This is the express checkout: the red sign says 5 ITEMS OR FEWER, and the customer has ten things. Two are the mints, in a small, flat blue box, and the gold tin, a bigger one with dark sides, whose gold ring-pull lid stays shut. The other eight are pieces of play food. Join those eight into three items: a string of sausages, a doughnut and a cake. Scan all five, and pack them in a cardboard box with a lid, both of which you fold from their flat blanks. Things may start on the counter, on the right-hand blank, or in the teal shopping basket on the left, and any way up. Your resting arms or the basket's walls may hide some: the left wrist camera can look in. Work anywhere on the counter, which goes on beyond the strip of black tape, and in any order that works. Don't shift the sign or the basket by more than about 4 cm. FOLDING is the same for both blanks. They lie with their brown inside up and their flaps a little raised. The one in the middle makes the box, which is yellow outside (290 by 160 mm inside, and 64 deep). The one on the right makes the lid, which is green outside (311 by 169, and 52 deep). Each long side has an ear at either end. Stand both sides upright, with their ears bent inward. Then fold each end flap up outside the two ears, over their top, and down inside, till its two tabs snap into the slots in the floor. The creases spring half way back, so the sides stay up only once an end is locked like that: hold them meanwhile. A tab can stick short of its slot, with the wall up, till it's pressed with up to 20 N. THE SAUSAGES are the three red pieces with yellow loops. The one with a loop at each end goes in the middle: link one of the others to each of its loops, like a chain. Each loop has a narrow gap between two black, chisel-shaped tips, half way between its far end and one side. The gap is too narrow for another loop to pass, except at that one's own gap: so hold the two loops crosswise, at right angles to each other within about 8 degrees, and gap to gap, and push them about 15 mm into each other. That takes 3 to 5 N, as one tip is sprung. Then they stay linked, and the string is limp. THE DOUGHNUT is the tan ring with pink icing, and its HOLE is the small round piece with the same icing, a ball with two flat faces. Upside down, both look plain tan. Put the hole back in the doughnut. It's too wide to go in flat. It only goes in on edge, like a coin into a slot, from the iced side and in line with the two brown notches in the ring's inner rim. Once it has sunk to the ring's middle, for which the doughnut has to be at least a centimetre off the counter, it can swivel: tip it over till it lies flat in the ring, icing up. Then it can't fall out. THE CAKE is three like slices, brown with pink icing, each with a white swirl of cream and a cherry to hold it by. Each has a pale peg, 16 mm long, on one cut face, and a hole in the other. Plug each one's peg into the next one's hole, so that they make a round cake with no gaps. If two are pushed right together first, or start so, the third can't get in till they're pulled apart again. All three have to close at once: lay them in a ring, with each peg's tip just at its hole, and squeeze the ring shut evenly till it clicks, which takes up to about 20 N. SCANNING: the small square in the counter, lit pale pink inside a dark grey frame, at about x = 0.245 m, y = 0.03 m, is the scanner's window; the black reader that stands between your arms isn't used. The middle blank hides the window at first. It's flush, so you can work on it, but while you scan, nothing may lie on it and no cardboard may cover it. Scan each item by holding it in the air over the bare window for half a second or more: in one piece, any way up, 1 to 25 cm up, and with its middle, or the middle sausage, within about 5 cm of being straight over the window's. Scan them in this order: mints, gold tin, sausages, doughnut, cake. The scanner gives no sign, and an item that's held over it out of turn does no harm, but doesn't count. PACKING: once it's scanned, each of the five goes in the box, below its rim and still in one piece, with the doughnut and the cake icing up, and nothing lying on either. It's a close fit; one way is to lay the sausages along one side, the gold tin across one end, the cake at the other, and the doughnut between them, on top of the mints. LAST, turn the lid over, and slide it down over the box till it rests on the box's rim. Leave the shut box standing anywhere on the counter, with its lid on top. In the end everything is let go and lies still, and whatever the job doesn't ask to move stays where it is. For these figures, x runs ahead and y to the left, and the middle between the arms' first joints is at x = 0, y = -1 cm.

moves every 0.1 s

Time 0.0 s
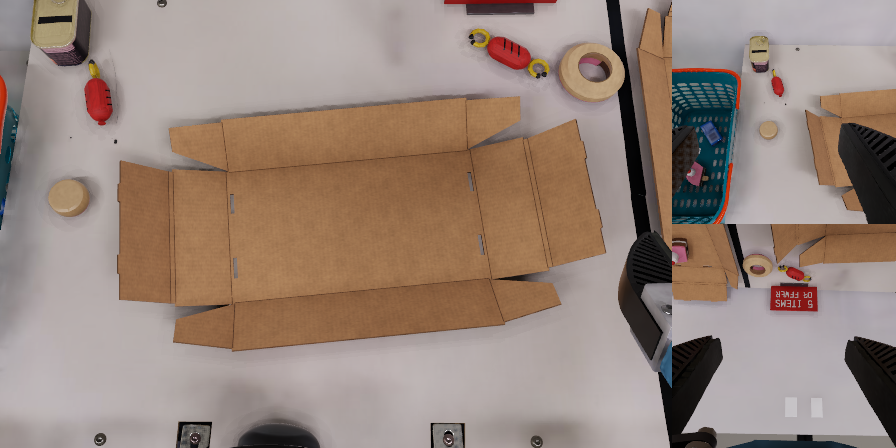C574 R562593272498565576400502496096 L423591274504563578600496498097

R486513512495489496474 L516512497497501494460
R486513512495489496474 L520514496497501493460
R476524521492482492486 L532524493495500487460
R467530529491475491500 L541530491493499484460
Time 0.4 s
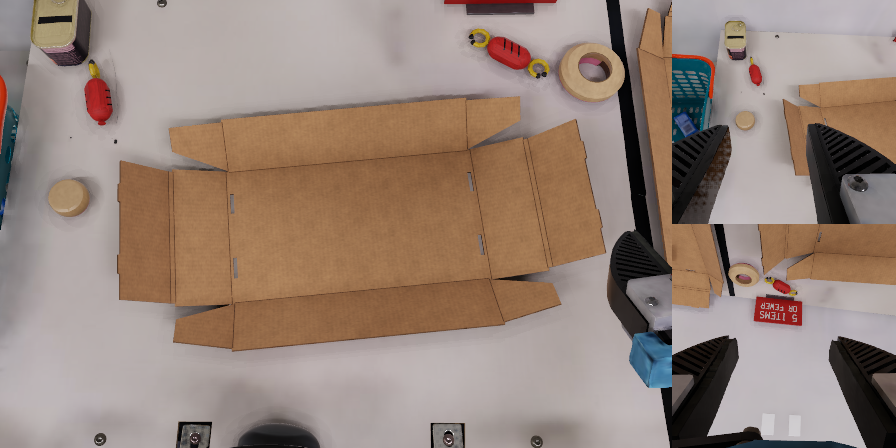C574 R557598275492571570402507481071 L432597273513566574599487494043

R460536537491469489500 L550536490490499481460
R457538539491467490500 L553539489486498484465
R455538539492466491500 L555540489482498488481
R455537539494466493500 L556542489480498494500
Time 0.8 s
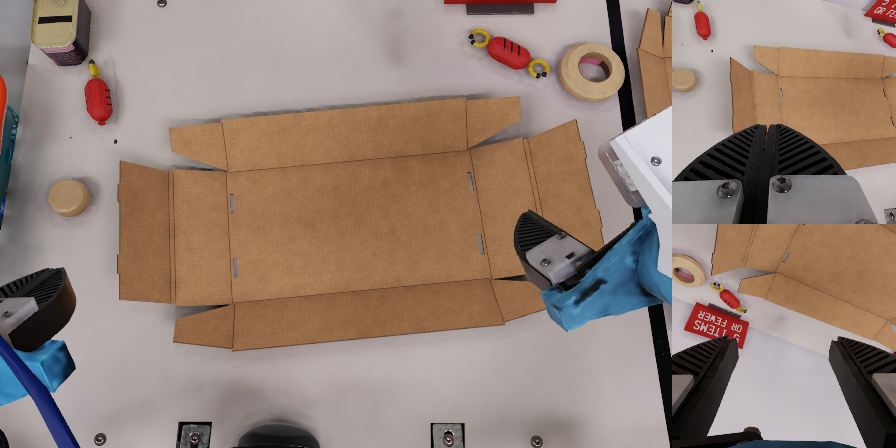C574 R544613287477582553417512446071 L449609269524574563595470499000

R455537539495465495500 L558543488479498499500
R455535539497466497500 L562542487482499499500
R454532540499466499500 L563541487485499498500
R454531541501467501500 L563538488488500498500
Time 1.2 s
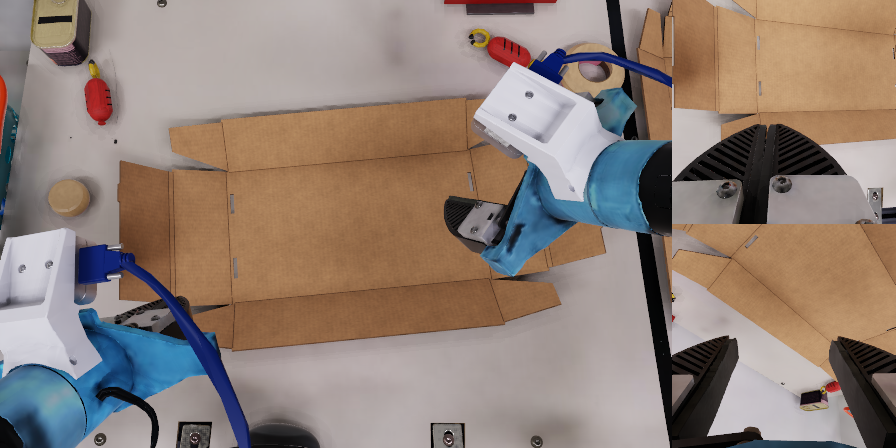C574 R530627299463587534444508417071 L468624266522586547596473506000

R455532541501468502500 L563539488490501498500
R455532541502469504500 L563538488491502499500
R455532540502470505500 L564537488493502499500
R455532539503471506500 L564536487494503499500
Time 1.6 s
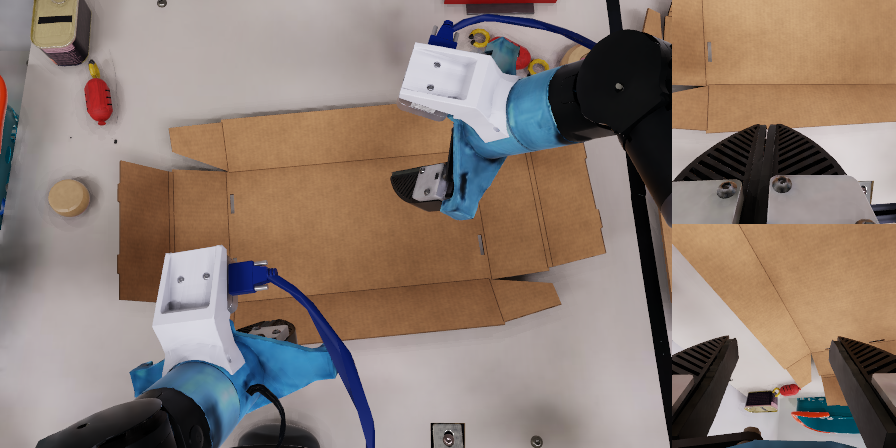C574 R516640312451585518475506403071 L487638263520590538597476506000

R454533537503472507500 L563537487495504500500
R454533535503473509500 L563537487497505500500
R454533533503473510500 L563537487497505500500
R469520520502481507500 L544524491498503499500
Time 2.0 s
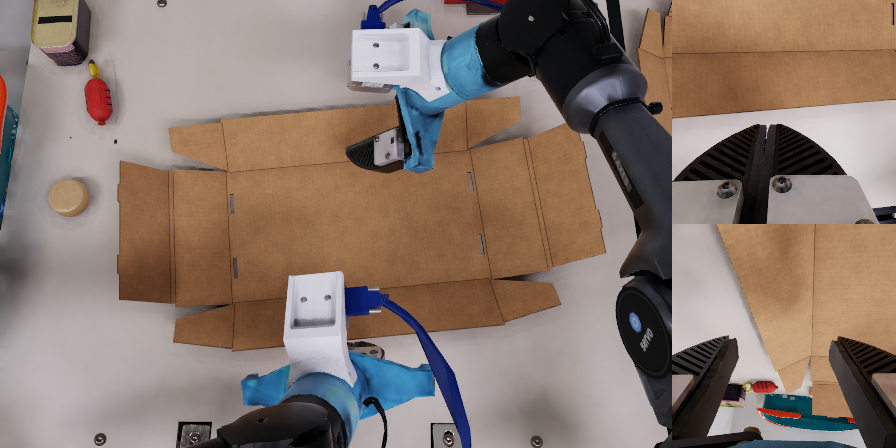C574 R504652324442581506500507400071 L504650259520592533598478503000

R483507508502490504500 L523510496
R493497500501496502500 L509500498
R495494500501498502500 L505498499
R496494500 L505498499
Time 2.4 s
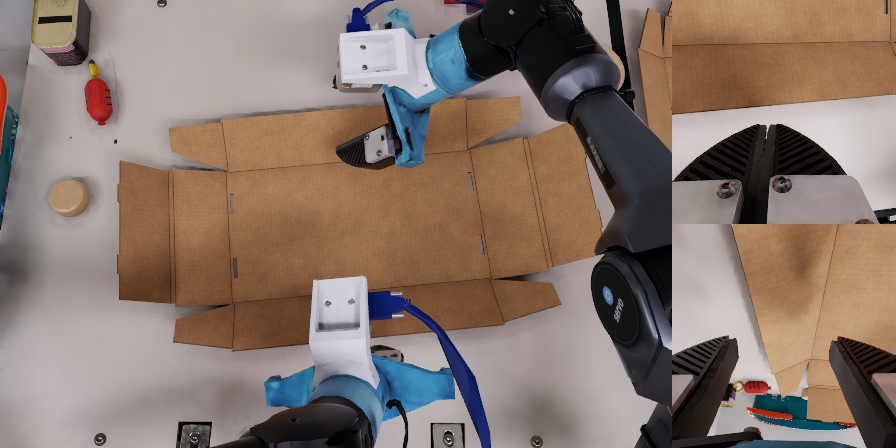C574 R500656326440580502508508401071 L509653258520593532598478502000

R497494500 L504498499
R497494500 L504498499
R497494500 L504499499
R497494500 L504499499
R497494500 L504499499
R497495499 L504499498
R497496499 L504499499
R498496500 L504499499
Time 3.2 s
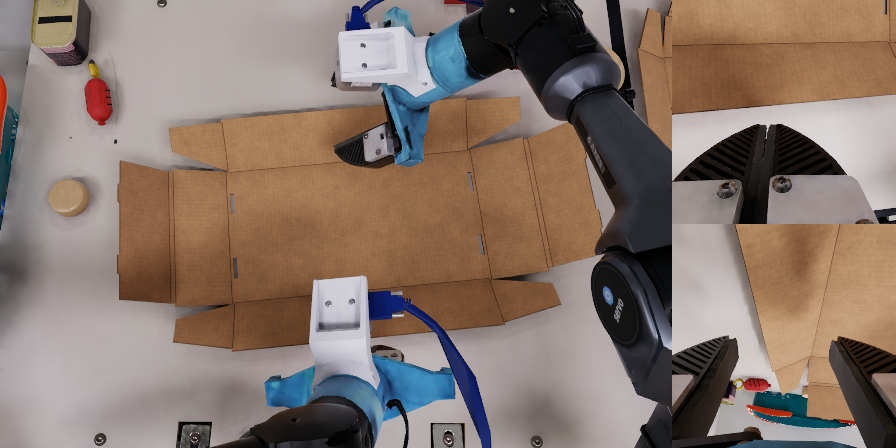C574 R499655326439579502508508401071 L509653258520592532597478502000

R498497499 L504499499
R498497499 L504499499
R498497499 L504499499
R498497499 L503499498
R498497499 L502499499
R498497499
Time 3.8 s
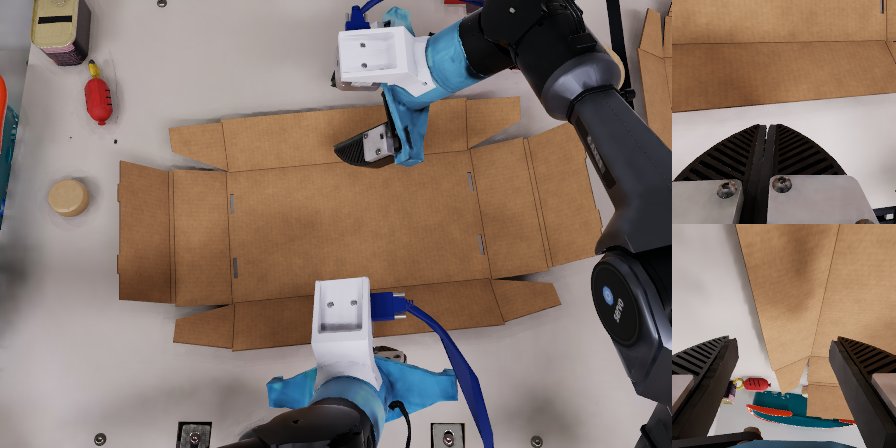C574 R499655326439579502508508401071 L510653258521592532597477502000

R498497500
R499498500
hold
hold
